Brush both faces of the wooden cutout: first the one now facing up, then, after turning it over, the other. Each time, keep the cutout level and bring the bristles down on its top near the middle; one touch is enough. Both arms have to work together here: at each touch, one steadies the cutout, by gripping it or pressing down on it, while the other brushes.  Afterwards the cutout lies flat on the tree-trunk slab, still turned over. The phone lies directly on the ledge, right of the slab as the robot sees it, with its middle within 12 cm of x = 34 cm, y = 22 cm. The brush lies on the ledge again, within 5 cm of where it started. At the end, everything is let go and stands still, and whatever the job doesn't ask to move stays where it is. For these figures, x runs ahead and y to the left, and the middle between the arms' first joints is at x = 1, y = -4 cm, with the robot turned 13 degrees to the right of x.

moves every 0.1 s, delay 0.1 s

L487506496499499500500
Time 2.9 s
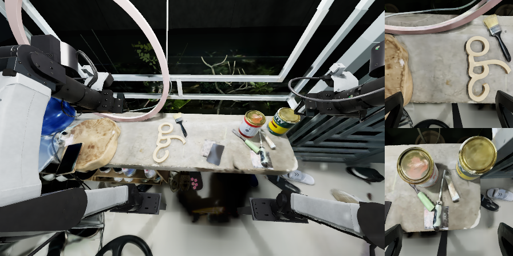C555 R604580320504588547600499492098 L429580329500589547600501497098

L474513492498498500500
L467516490498498500500
L468513490500501500500
L469511490501502499500
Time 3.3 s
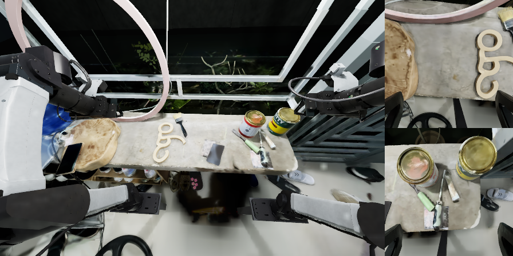C555 R604580320504588547600499492098 L420586326498591541600500504098

L470510490502503499500
L470511491502503500500
L470513491502503500500
L471513492501503500500
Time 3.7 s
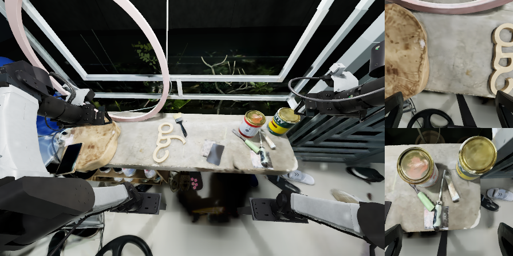C555 R604580320504588547600499492098 L408591321497592540600500508098

L469515492500503499500
L467516494500503499500
L468517494500503499500
L468517494500503499500
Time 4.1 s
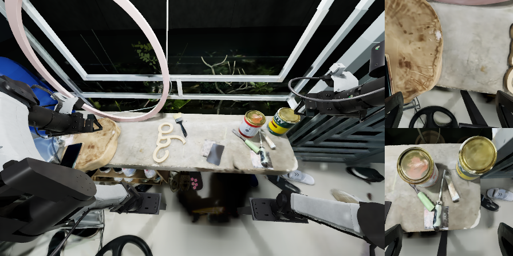C555 R604580320504588547600499492098 L396597317496593537599499511098

L467517493500503499500
L467516493500502499500
L467517493500502500500
L465516493501501500500
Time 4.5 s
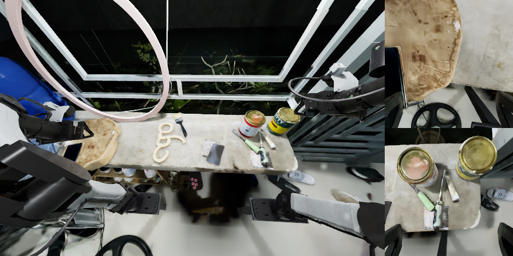C555 R604580320504588547600499492098 L385603313497594534599498513098

L466515493501501500500
L465516493500501500500
L463514494501501500500
L462511494501501501500
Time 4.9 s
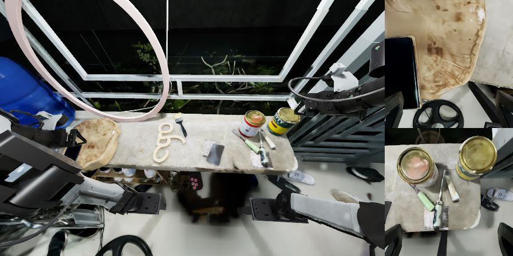C555 R604580320504588547600499492098 L374611309499595531599496516098

L459508495502500503500
L459506496502500504500
L461506495502500503500
L470502497502501503500
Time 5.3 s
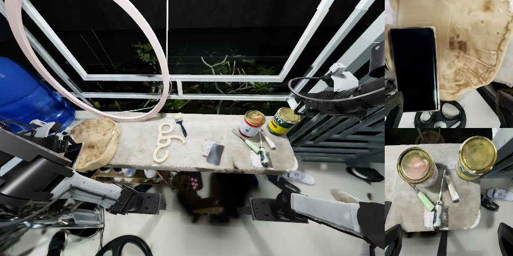C555 R604580320504588547600499492098 L362618305499596529598495519098

L473500498502501504500
L474498499502501504500
L474499499502500504500
L477500498501500503500
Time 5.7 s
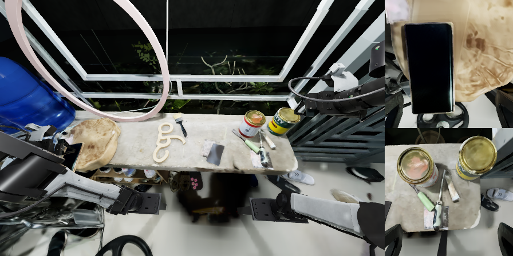C555 R604580320504588547600499492098 L356620303499596528598495519098

L480499499501500504500
L481497499501500504500
L481496499501500504500
L481497498501500504500
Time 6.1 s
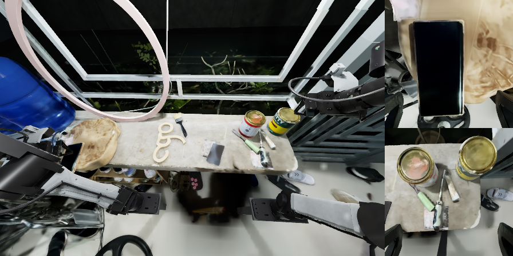C555 R604580320504588547600499492098 L353622302499596528598495520098

L482498498501500503500
L483497498501500503500
L485495499501500504500
L488494499501501504500
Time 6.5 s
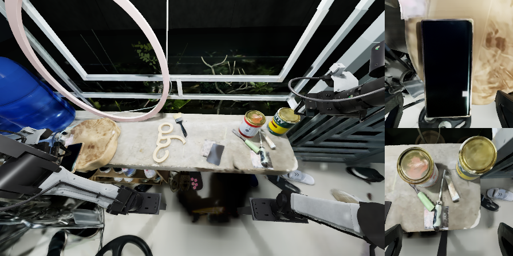C555 R604580320504588546600499492098 L350623302499596527598495520098

L490494500501501504500
L490493500501501504500
L490493500501500503500
L490494500501500503500
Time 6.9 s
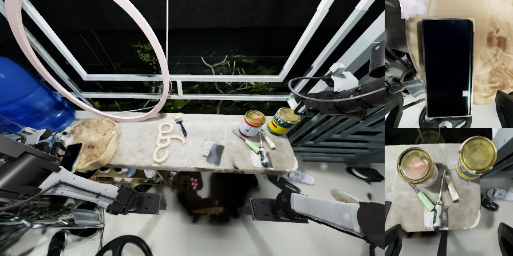C555 R604580320504588546600499492098 L350623302499596527598495520098

L492496500
L496499500
L498499500
hold
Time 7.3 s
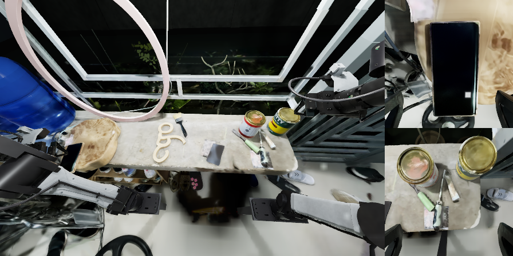C555 R604580320504588546600499492098 L348622302497596528598497520098

hold
hold
hold
L503514505
L505524509
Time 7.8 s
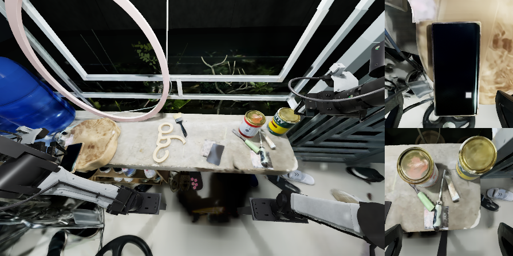C555 R604580320504588546600499492098 L347622302496596528598499520098

L510533510
L514526507499500496500
L514522506499500496500
L512522505499499497500
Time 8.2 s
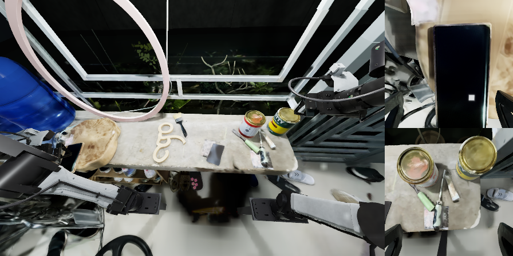C555 R604580320504588546600499492098 L346628303494596529598501520098

L512519504499499497500
L512518503499499496500
L511517502499500497500
L511518502499500497500
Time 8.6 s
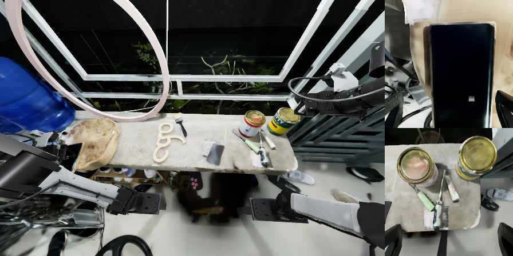C555 R604580320504588546600499492098 L346632304493595529598501520098

L511515502499500496500
L511515502499500496500
L510516502499500497500
L511518502499500496500
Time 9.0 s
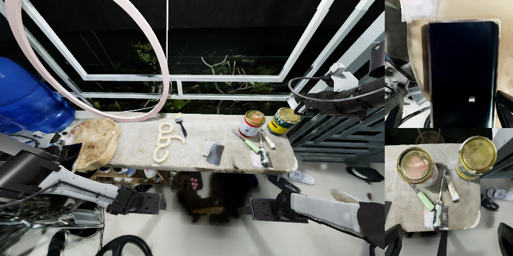C555 R604580320504588546600499492098 L346634304493595529598501520098

L512518502499500496500
L511515502499500496500
L512513502499500496500
L512513502499500496500
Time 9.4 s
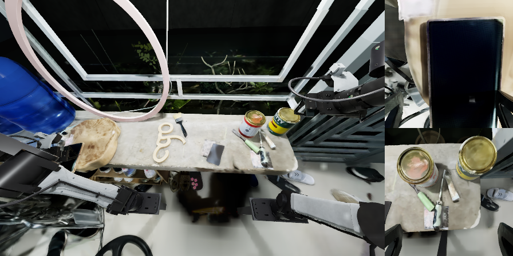C555 R604580320504588546600499492098 L346636304493595529598501520098

L512513502499500496500
L512513502499500496500
L512513502499500496500
L512513502499500496500
L512513502499500496500
L512500502499500496500
L512488502499500496500
L510465502499500497500
L503444505
L499455507501500503500
L499476507502500503500
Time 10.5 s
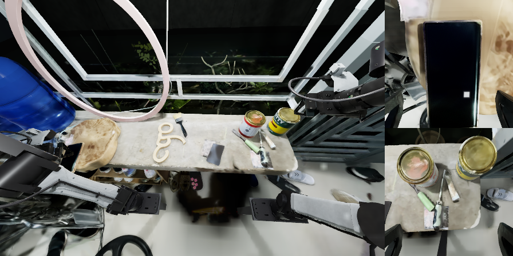C555 R604580320504588546600499492098 L348626303497596528598497520098

L505492504
L506494504
L506494504
L505494504
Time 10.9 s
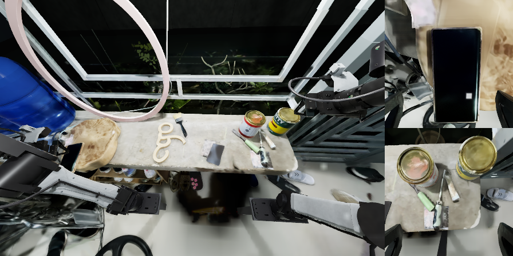C555 R604580320504588546600499492098 L347623304496596528598498520098

L505494504
L503494503
L502494502
L501495501
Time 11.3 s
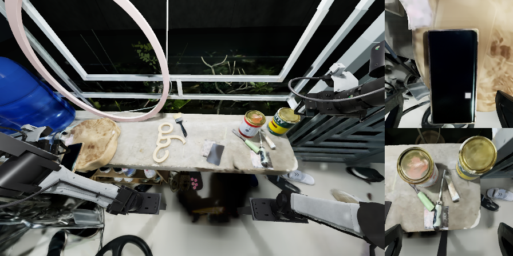C555 R604580320504588546600499492098 L348623305497596528598497520098

L501495501
L501497500
hold
hold
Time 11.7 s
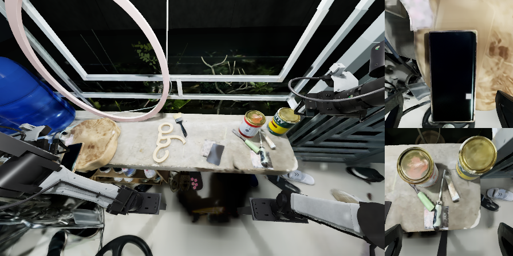C555 R604580320504588546600499492098 L348621305496596528598499520098

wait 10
L502515500
L504526500
L505532501
L504522501
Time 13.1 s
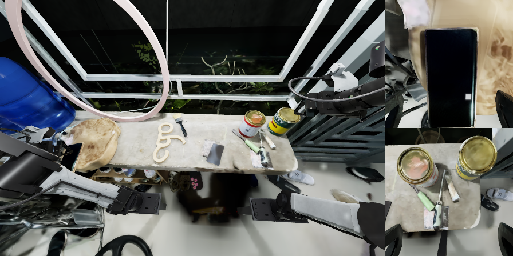C555 R604580320504588546600499492098 L349627304496596529598498520098

L502516502
L500514502
L501511502
L501511501
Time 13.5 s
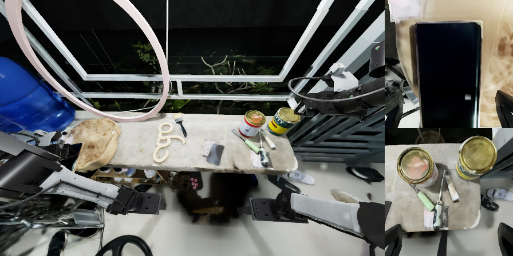C555 R604580320504588546600499492098 L350633304497596528598497520098

L499510502
L500511502
L500509502
L500510501
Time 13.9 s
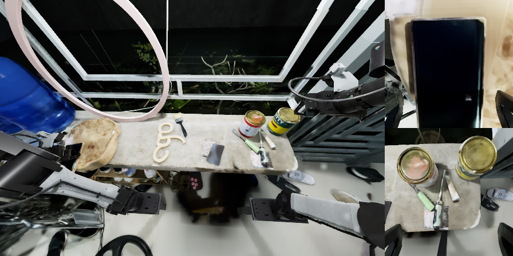C555 R604580320504588546600499492098 L350635304497596529598498520098

L500511501
L500512501
L500512501
L500509501
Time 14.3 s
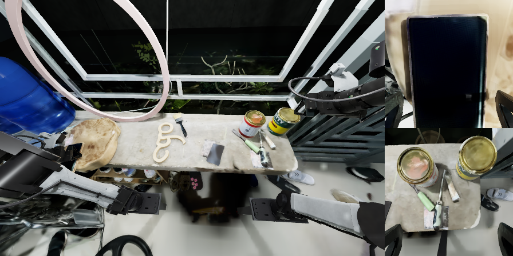C555 R604580320504588546600499492098 L350637304496596529598498520098

L500508501
L500507502
L499507502
L499507502
L500506502
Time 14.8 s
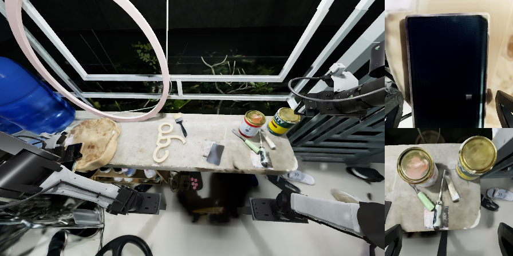C555 R604580320504588546600499492098 L350637305496596529598498520098

L501507501
L501506500
L500505499
L500505500
